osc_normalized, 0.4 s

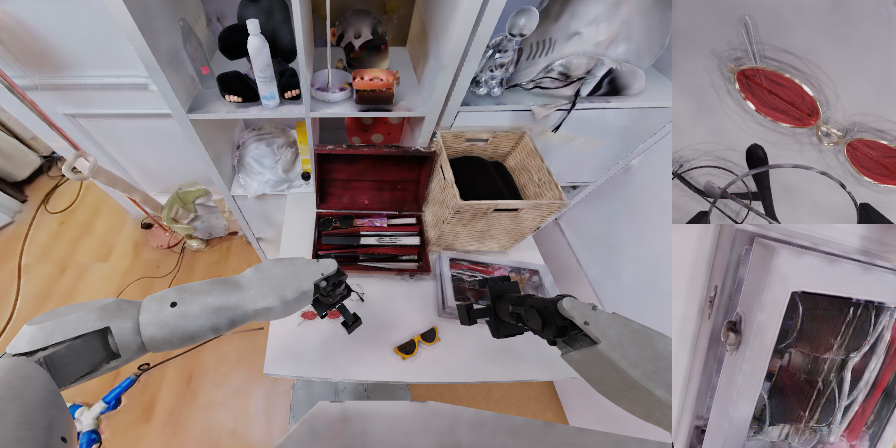R 325 -302 177, 34 -2 -94, 93 14 33, 80. L 350 79 93, -1 1 -100, -61 79 1, 51. Base. Head 0 58. Camera 160 60 804, 53 0 -85, 0 -100 0

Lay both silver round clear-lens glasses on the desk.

[0.000, 0.000, 0.000, 0.000, 0.000, 0.000, -0.77, -0.226, 0.122, -0.034, -0.010, 0.002, -0.004, -0.02, 0.000, 0.000, 0.000, 0.000, 0.000]
